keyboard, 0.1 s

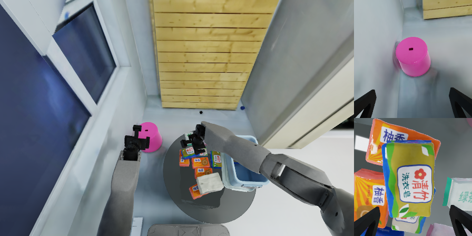R 105 844 419, -15 99 -2, -26 -2 96, 85. L -235 741 434, -8 62 78, 99 15 -1, 89. Base. Camera 942, -1 78 62, 100 1 0

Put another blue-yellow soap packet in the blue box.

R> d1 f8 s2
